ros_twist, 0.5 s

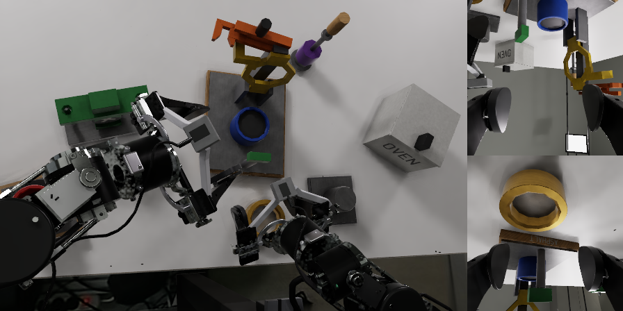R 182 -13 58, 55 17 -82, -29 96 1, 83. L 256 90 199, 40 -79 -47, 89 45 0, 80. Camera 145 200 707, 17 -25 -95, -2 -97 25

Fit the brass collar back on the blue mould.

right_twist: {linear: {x: -0.039, y: -0.028, z: -0.005}, angular: {x: 0.02, y: -0.09, z: 0.02}}
right_gripper: {position: 0.083}
left_twist: {linear: {x: 0.000, y: 0.000, z: 0.000}, angular: {x: 0.00, y: 0.00, z: 0.00}}
left_gripper: {position: 0.080}
